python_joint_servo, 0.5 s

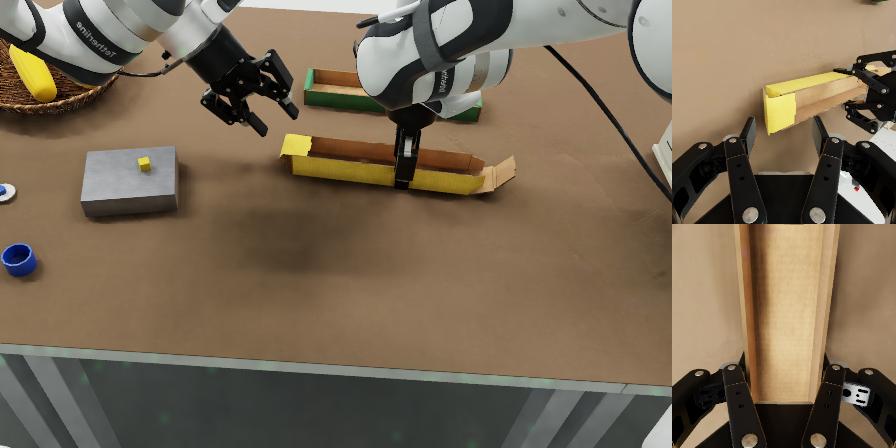R joints 32 16 -6 -123 6 138 118, 501 -129 9, -1 0 -100, -100 9 1, 54. L joints 0 16 -24 -119 -45 132 19, 527 65 75, -8 -63 -77, -8 -77 64, 60. Camera -246 -17 721, 66 -1 -75, 3 -100 4
right.servo_j([0.554, 0.276, -0.106, -2.150, 0.098, 2.402, 2.064])
right.gripper.move(0.054)
left.servo_j([-0.004, 0.285, -0.426, -2.080, -0.789, 2.309, 0.330])
left.gripper.move(0.060)

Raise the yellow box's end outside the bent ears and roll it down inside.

right.gripper.move(0.048)
left.servo_j([0.007, 0.269, -0.441, -2.094, -0.794, 2.303, 0.344])
